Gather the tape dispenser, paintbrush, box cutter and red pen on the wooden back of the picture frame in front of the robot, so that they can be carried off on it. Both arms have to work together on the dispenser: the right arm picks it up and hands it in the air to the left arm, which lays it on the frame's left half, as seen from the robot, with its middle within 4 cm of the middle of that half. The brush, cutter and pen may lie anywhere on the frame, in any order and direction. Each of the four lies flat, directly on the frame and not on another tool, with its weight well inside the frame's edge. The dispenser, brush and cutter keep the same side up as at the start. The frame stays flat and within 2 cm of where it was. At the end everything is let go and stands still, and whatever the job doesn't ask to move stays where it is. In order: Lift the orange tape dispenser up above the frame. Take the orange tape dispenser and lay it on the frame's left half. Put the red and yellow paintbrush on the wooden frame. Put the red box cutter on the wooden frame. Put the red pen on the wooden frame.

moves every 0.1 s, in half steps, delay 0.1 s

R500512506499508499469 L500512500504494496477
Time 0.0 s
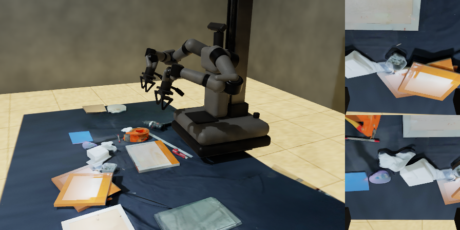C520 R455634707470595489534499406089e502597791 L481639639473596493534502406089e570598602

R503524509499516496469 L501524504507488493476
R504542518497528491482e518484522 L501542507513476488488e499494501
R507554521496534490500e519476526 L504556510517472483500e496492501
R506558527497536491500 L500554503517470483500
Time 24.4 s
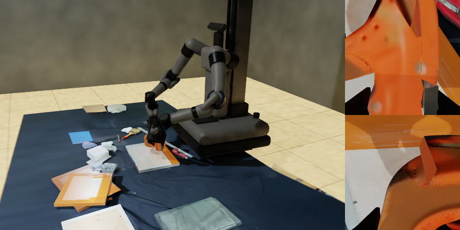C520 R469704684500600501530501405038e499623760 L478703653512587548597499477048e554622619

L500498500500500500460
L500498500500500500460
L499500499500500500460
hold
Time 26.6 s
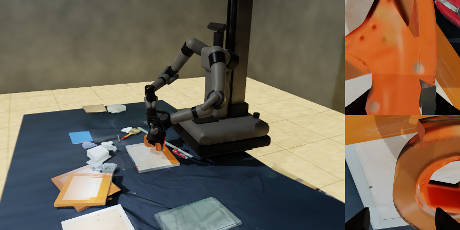C520 R466692687501600499514498401055e498618767 L478703653512587548597499477044e554622619

R483514552502540496500e510488537
R482512551502540496500e509486536
R482510548500540497500
R482508542497540497500
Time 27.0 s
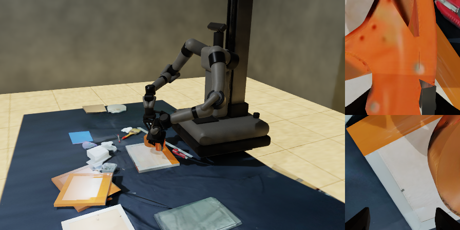C520 R463695697503600500485500401055e501617774 L478703653512587548597499477044e554622619

R483514543499540496500
R482514548499540496500
R482510542497540497500
R481510543499540499500
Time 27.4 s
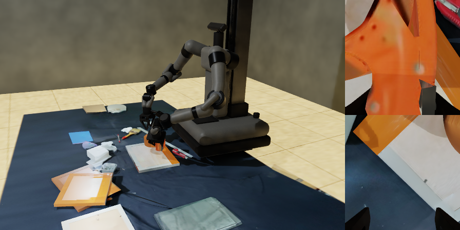C520 R459697706505600497458500409055e504617780 L478703653512587548597499477044e554622619

R481512543499540496500
R479512542499540496500
R476514542499540499500
R476514542499540499500
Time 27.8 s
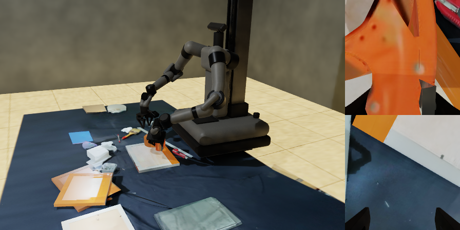C520 R455699714506600494434500425055e506617783 L478703653512587548597499477044e554622619

R478514541494540497500
R475514540489538497500
R474518545487538498500
R475520546487540498500
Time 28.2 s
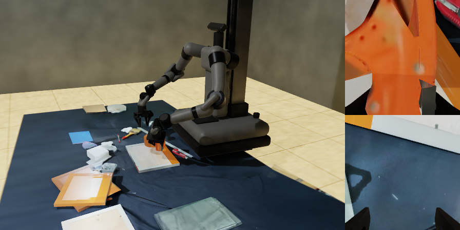C520 R450700720505599486417496445055e509618786 L478703653512587548597499477044e554622619

R475524549489540497500
R475522549492540497500
R472520546490540498500
R471520545487538498500
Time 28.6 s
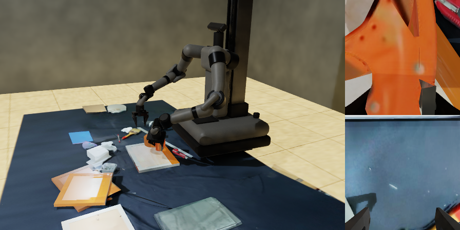C520 R444703727501597476405494470055e512620788 L478703653512587548597499477044e554622619

R471524545489538497500 L509504480500490500490
R472524540489540497500 L516510462500482500490
R474520531487536498500 L527518438497474500490
R477518528489532500500 L526516428499470501490
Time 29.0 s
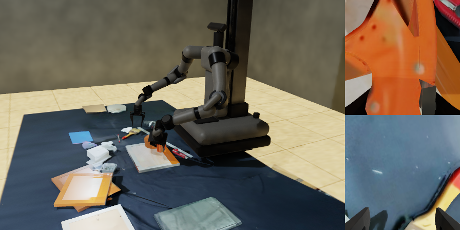C520 R437706736495595468400494497055e514623788 L481705649509587549599499484044e557622617

R482516525493526498500 L518510441499476501490
R482516525492526497500 L517514445499476501490
R480514525490528498500 L514514454500476503490
R480514528493526498500 L514514456499478501490
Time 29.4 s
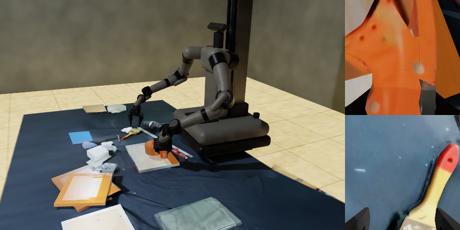C520 R433709740490592463401495513055e516626787 L485708639501587550600499499044e564620614

R493512515496516498500 L509508472499488499490
R491510514494516500500 L499512487
R485510517494520500500 L492518494
R485512522496520498500 L497524494
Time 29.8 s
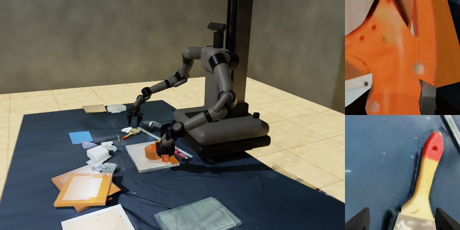C520 R430710744485590460404496528055e517629785 L487711633497587550599498510044e566621613

R490510515496516498500 L497518497
R490508512496512498500 L494512497
R491508514496512498500 L493508498
R491506514497512500500 L492506497
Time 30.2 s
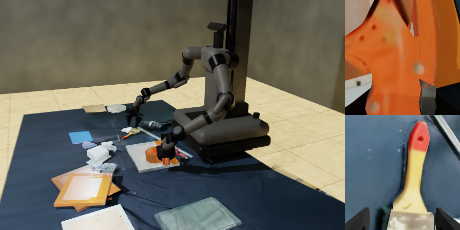C520 R428712746482590459407498537055e517630783 L488716632498587549599497510044e565623615

R487502512496512501500 L493508498
R491506514497514500500 L494510497
R496506510497510500500 L494506497
R498504504 L494504497
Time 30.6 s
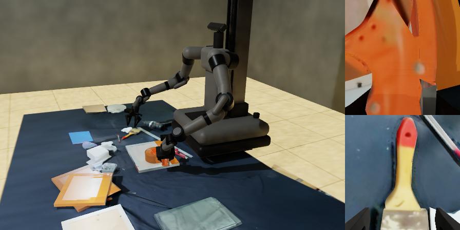C520 R426712748479588459410499544055e517631782 L487717632497587550600498509043e564624616

R501504504 L496502496
R500504506 L496502496
R498502504 L496502496
R498502504 L496502496
L496502496
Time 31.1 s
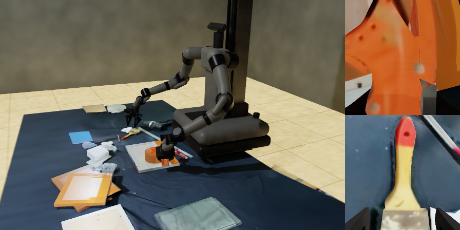C520 R426713748479588458411499545055e517632782 L487717632497587550600498509043e564624616

L496502496
L496502496
L497502497
R511516520500498500517 L499502496497498503520
R520532539499498501517 L497502497497498503520
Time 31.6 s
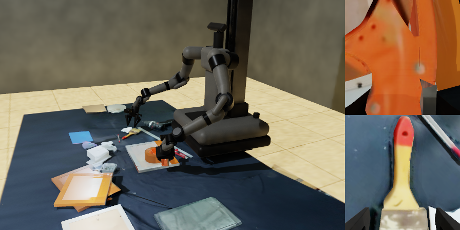C520 R425713749478588458411499545059e517632782 L487717632497587550600498509043e564624616

R523550536499500499510 L497502497499500501518
R518556519
R500538494 L500488492
R489520480 L505478482
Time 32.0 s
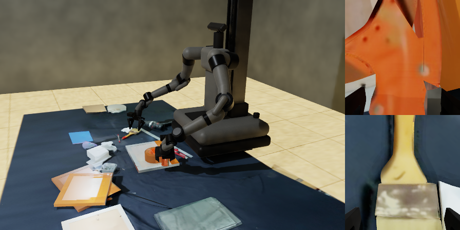C520 R430723756479588458411501546072e518634781 L486717633495587550600500510061e564624616

R486506480 L503464477
R492502488 L501460475
R497504494 L499464476
R496500493 L502478484
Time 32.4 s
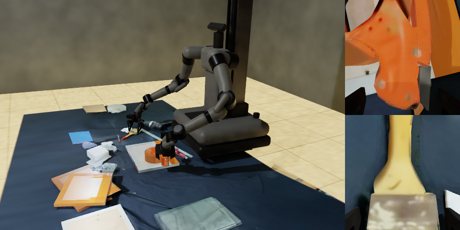C520 R429726754478588457411501546072e516635777 L487711629496587550600500509061e566621613

R496498493 L502482487
R496498493 L500480489
R496500496 L499480487
R497500494 L497482489
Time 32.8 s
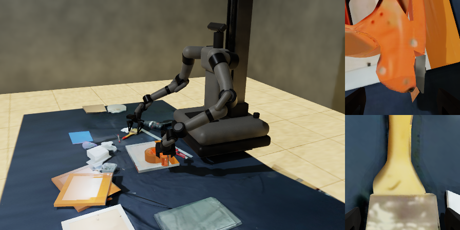C520 R429726754478588457411501546072e516635777 L488708627496587550600499509061e567618611

R497498494 L499484490
R496498493 L499484490
R496498493 L499482490
R496498493 L497486491
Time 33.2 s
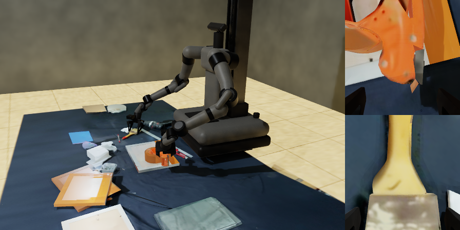C520 R429726754478588457411501546072e516635777 L488706625496587550600499509061e568617610

R497498497 L497490494
L500494497
L500496497
hold
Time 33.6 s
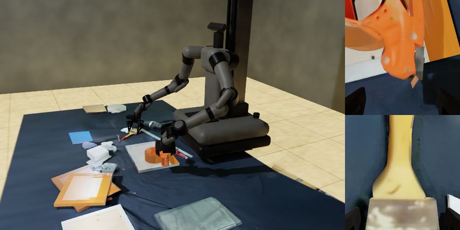C520 R428726754478588457411500545072e515635776 L488704625496587549600500509061e568616610

hold
hold
hold
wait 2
R500500500500500500460
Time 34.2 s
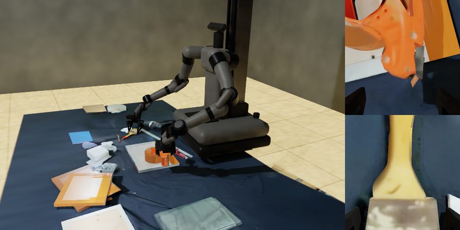C520 R428726754478588457411500545072e515635776 L488704625496587549600499509061e568616610

R500500500500500500460
R500500500500500500460
R500500500500500500460
R500500500500500500460
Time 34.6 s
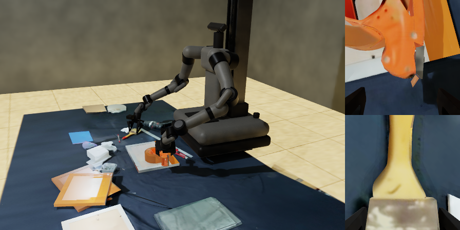C520 R428726754478588457411500545060e516635777 L487704624496587549600499509061e568616610

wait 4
R500484500
R500466500
R499452490500506500490
R502450484501512499490
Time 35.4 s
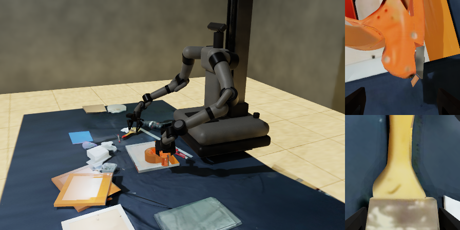C520 R427722753478588457411500546060e517634778 L487704624496587549600499509061e568616610

R503472472503524497490
R504492469503534494490
R501500458502540493490
R499498441500540494490
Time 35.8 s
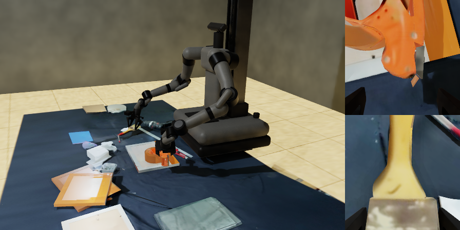C520 R427717749473590466421499562060e519636778 L487704624496587549600499509061e568616610

R496494440502540496490
R496492440499538496490
R490488440499538499490
R487486443500540497490
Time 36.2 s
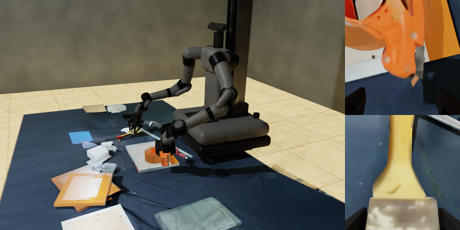C520 R428719739468592477441500581060e520642766 L487704624496587549600499509061e568616610

R490490440500540497490
R490490443500540497490
R497502456500534494490
R501508463500528494490
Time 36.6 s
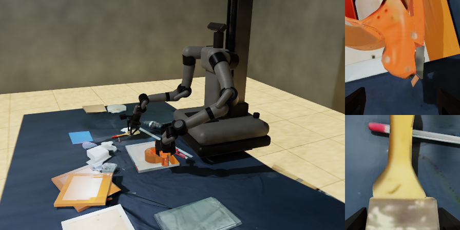C520 R426717728464592488465499594060e519646749 L487704624496587549600499509061e568616610

R499518479499516496490
R500528489497506497490
R504524502
R505514509
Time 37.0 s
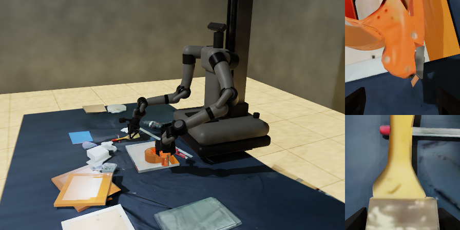C520 R426721723466593491474500597060e517645741 L487704624496587549600499509061e568616610

R522506512502502496490
R538502516503502492490
R552502517503500489490
R552504517503500489490
